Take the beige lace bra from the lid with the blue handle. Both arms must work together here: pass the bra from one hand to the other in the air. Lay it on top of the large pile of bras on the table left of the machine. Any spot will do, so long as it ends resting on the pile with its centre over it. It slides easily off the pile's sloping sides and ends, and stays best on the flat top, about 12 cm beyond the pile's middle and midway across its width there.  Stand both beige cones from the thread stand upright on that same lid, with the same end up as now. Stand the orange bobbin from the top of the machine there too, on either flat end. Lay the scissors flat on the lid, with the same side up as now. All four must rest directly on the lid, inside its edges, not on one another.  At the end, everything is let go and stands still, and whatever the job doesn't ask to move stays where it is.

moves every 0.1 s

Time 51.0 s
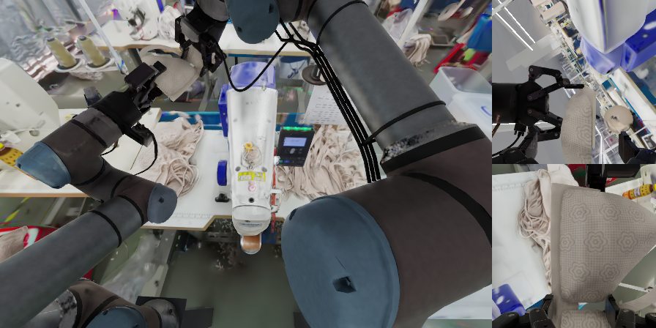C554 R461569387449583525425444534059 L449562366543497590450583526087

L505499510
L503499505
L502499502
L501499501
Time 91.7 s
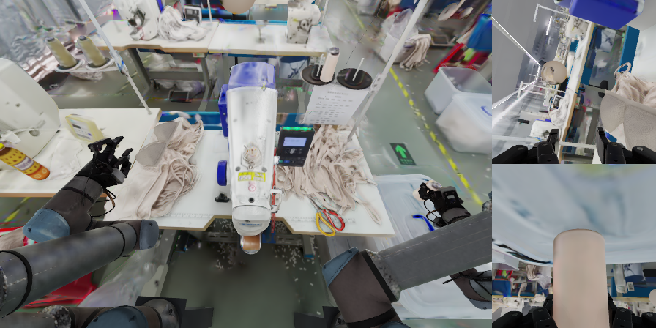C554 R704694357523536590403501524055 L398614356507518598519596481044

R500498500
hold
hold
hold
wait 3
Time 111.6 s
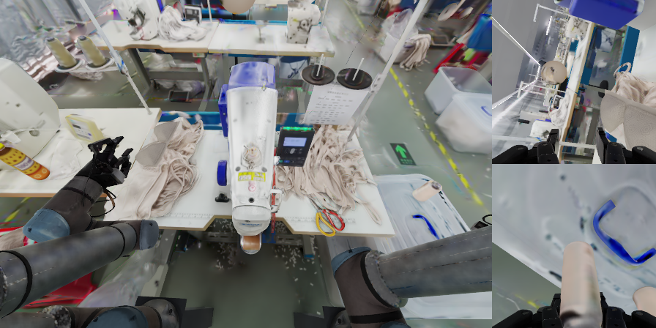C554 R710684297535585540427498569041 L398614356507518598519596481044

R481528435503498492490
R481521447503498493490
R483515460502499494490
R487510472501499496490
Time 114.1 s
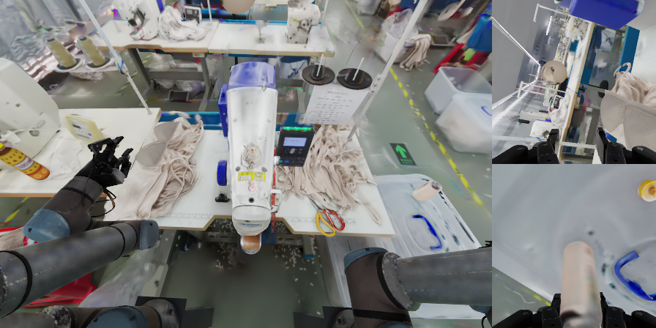C554 R705692280540581543426502567041 L398614356507518598519596481044

hold
R500502499
hold
hold
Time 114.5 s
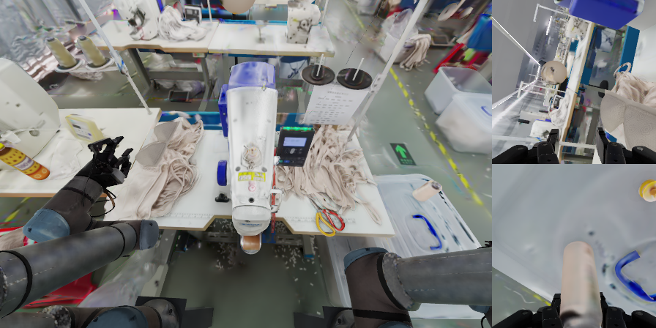C554 R705692280541581543426502567041 L398614356507518598519596481044

R500502499
R500500500
hold
R500499500
R499498500
R499497500
R500496500
R500496500
R500497500
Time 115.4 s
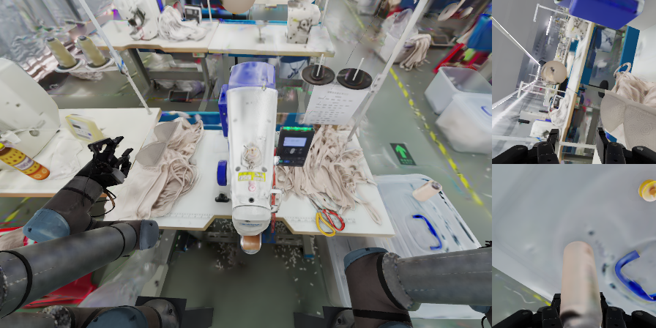C554 R705692280541581543426502567041 L398614356507518598519596481044

R500498500
hold
hold
R500499500500500500525
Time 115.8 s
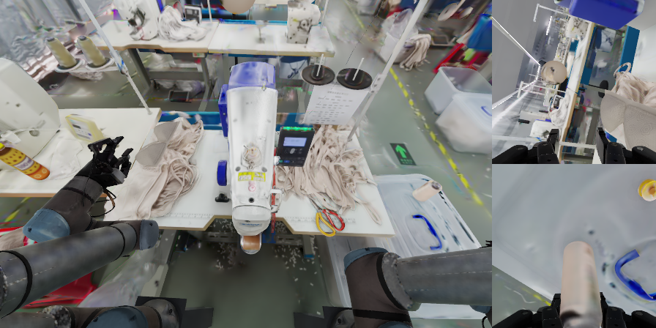C554 R705691279541581543426502567041 L398614356507518598519596481044

R500499500500500500525
R500499500500500500525
R500499500500500500525
R498490498500500500524
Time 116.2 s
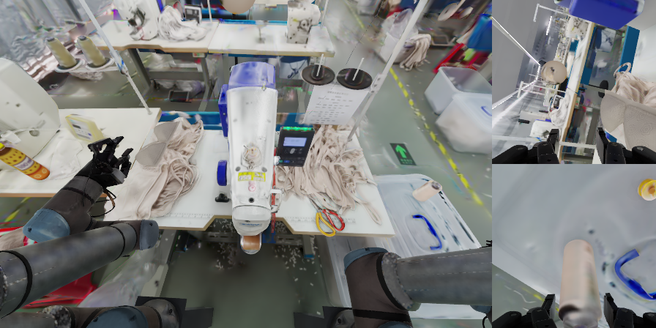C554 R705691279541581543426502567061 L398614356507518598519596481044

R496480496500500500509
R492463494
R488450492499499500500
R476440497497493501500
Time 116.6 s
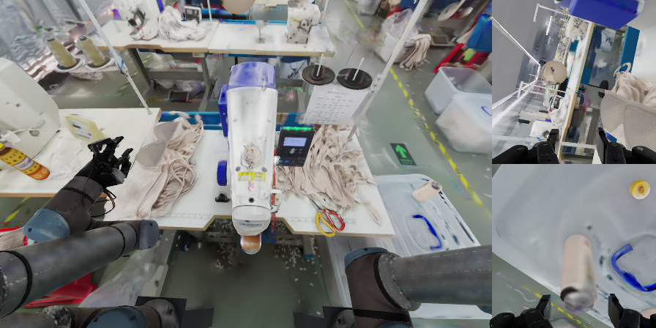C554 R703683278541581542426502567066 L398614356507518598519596481044

R465435502494488501500
R453438510490482502500
R445442517488478502500
R439446522486475502500
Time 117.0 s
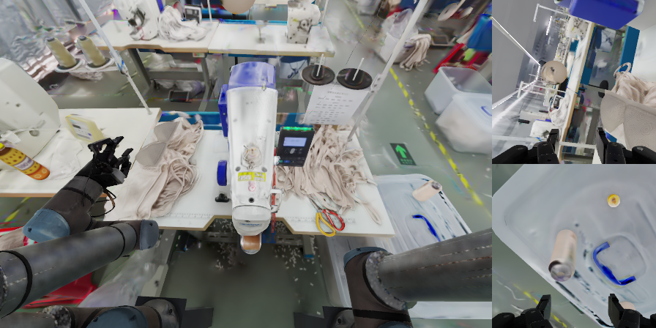C554 R693668280534584542418505557066 L398614356507518598519596481044

R437449524485473502500
R437450525485472502500
R436451525484471502500
R440454524485473502500
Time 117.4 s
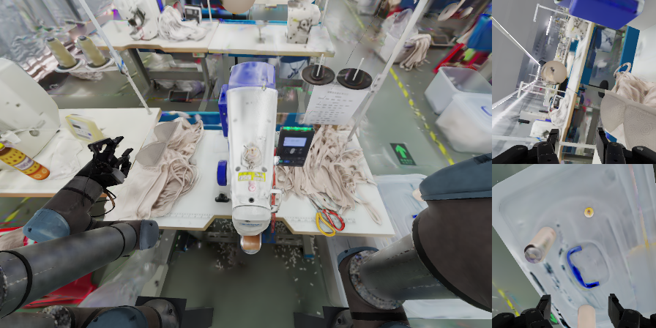C554 R678656286523590537407510536066 L398614356507518598519596481044

R444456522486475502500
R453463519488479502500
R460468516490482501500
R473478511493487501500
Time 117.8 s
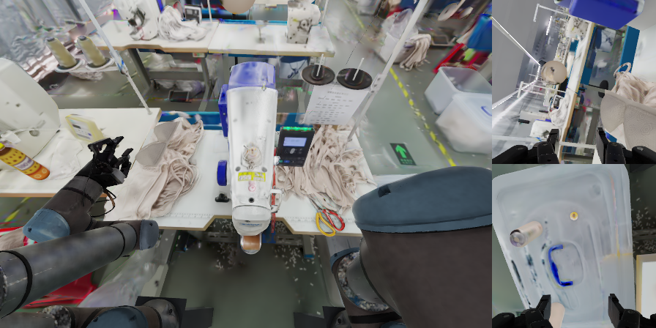C554 R666647291516594531402511517066 L398614356507518598519596481044

R483486507496492500500
R491492503498495500500
R496496502
R499498501
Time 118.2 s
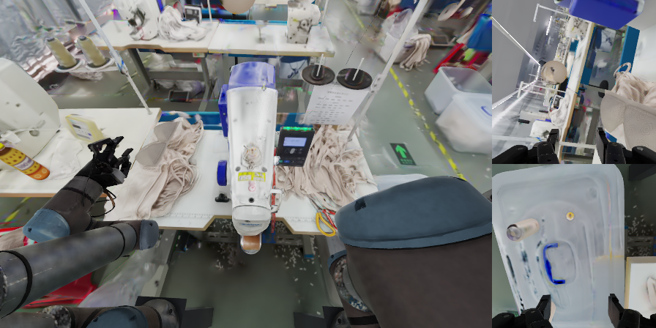C554 R663645292514595529401511511066 L398614356507518598519596481044

hold
hold
hold
R497502503
R485507511499497502500
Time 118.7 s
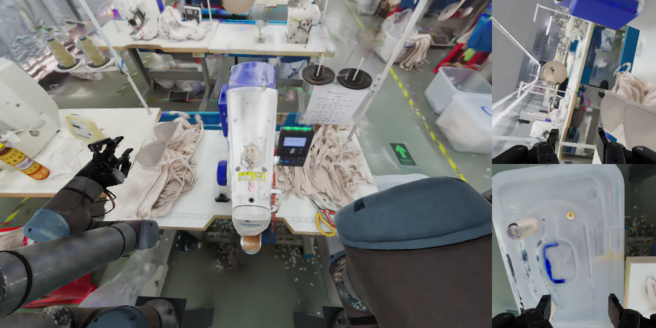C554 R663644292514595529401511510066 L398614356507518598519596481044

R468514524497494503500
R446523537495489505500
R423532547492484506500
R402538552490480506500
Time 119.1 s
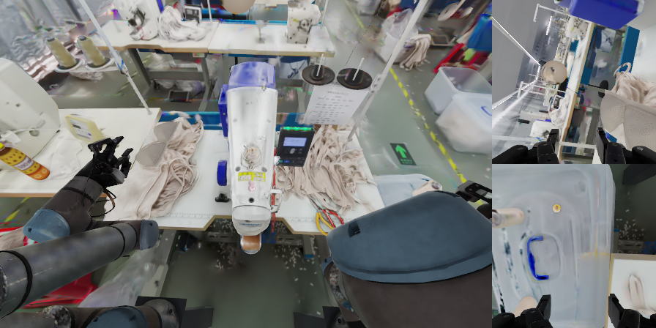C554 R652649300508596527400508502066 L398614356507518598519596481044

R384543550488477506500
R406535537490482504500
R398536530489480503500
R392537521488479502500
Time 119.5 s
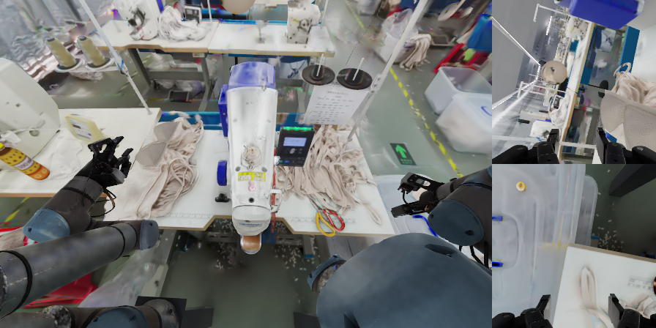C554 R627657311500598519401504484066 L398614356507518598519596481044

R382539514487477501500
R405532507489481500500
R405531499489481499500
R411529492490482498500
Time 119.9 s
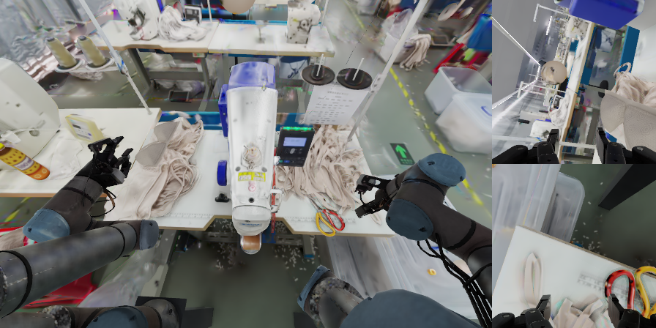C554 R602665314498600509406501467066 L398614356507518598519596481044

R415528487490482498500
R425525485491484497500
R442519486493487498500
R462513489496492498500
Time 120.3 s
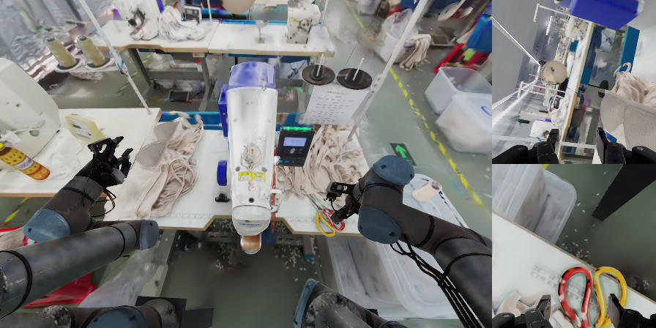C554 R584671311499600501411500454066 L398614356507518598519596481044

R478508493498495499500
R489505496
R494503497
R497502498
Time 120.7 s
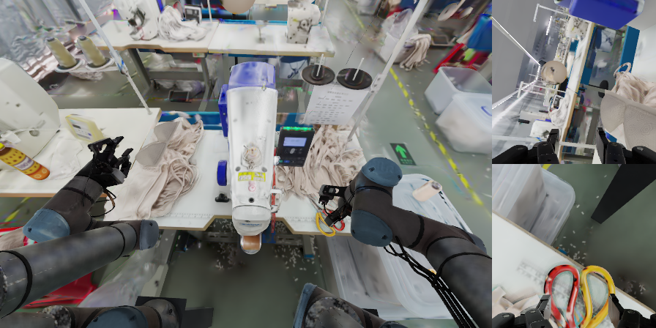C554 R580672310500600500413500451066 L398614356507518598519596481044

R499502498
R499501499
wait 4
R500511502
R499531503
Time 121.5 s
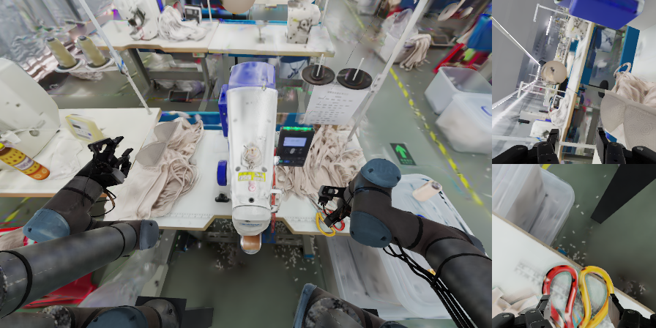C554 R580673309500600500413500451066 L398614356507518598519596481044

R498541503
R498536502
R498526501
R499515500
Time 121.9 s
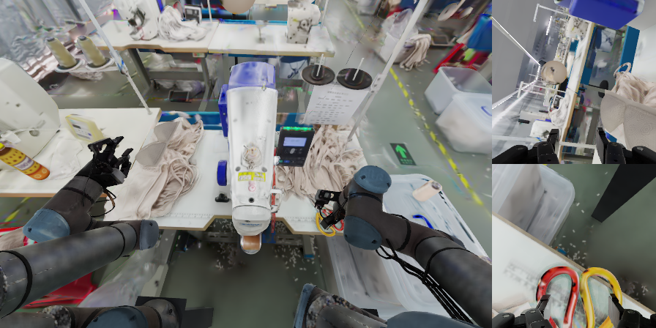C554 R579682310500600500413500451066 L398614356507518598519596481044

R499508500
R500504500
R500502500
hold
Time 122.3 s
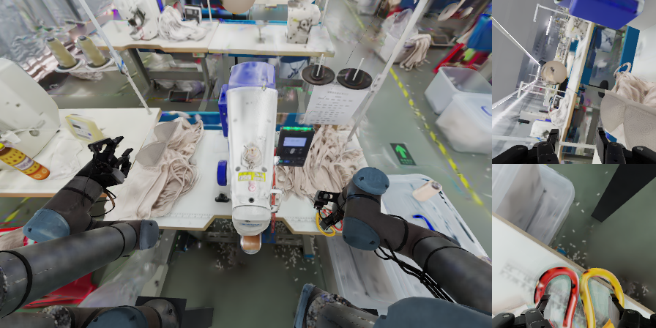C554 R579683310500600500413500451066 L398614356507518598519596481044

hold
hold
hold
R500500500500500500478
R500501500500500500478
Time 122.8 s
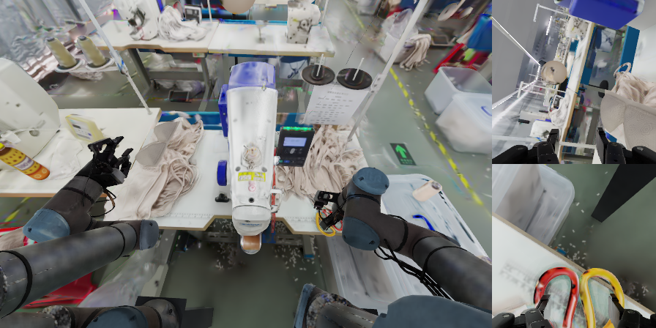C554 R579683310500600500413500451066 L398614356507518598519596481044

R500502500500500500478
R500502500
R500503500500500500488
R500503500
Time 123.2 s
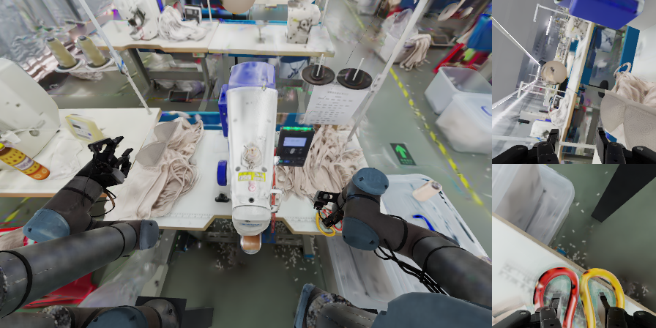C554 R579684310500600500413500451044 L398614356507518598519596481044

R500503500
R500503500
R500503500
R500503500
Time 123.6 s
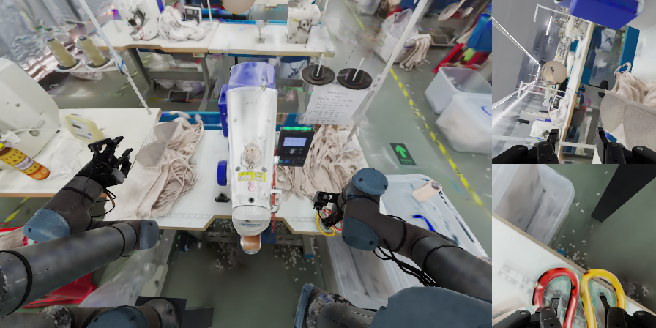C554 R579684310500600500413500451044 L398614356507518598519596481044

R500503500
R500502500
hold
R500502500
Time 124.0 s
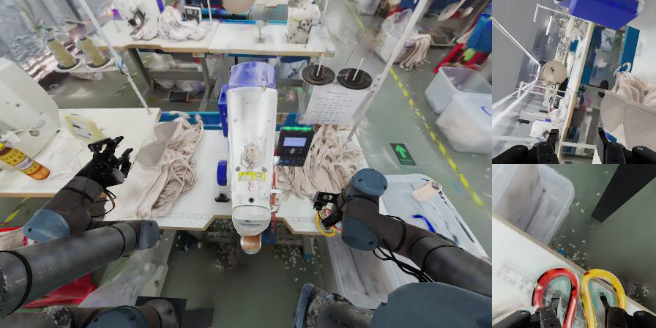C554 R579685310500600500413500451044 L398614356507518598519596481044

hold
hold
R500502500
hold
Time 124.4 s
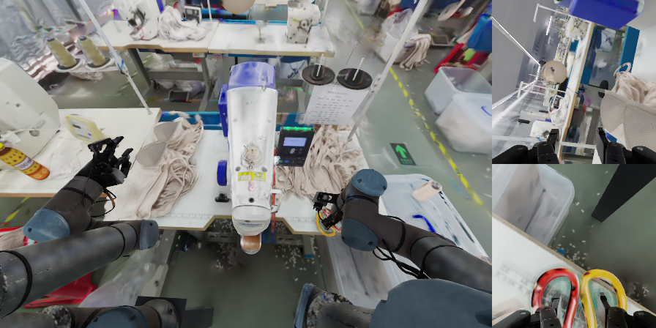C554 R579685310500600500413500451044 L398614356507518598519596481044

hold
R500502500
hold
hold
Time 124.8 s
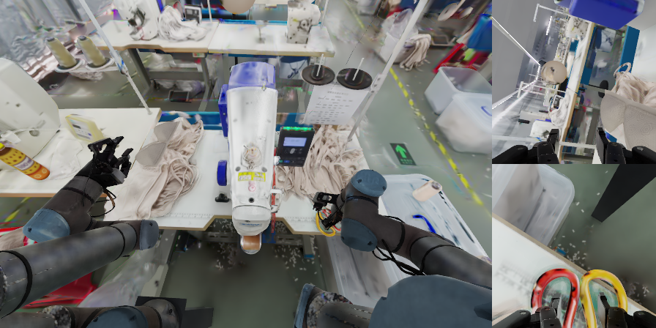C554 R579686310500600500413500451044 L398614356507518598519596481044

R500501500
R500501500
R500500500
hold
R500499500
R500498499
R499497499
R499496499
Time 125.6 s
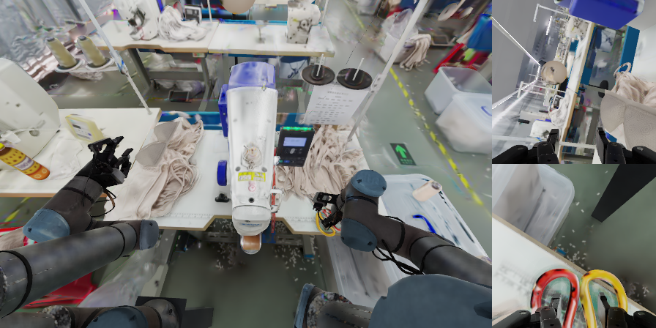C554 R579686310500600500413500451044 L398614356507518598519596481044

R499496500
R500497500500500500460
R500497501500500500460
R500497501500500500460
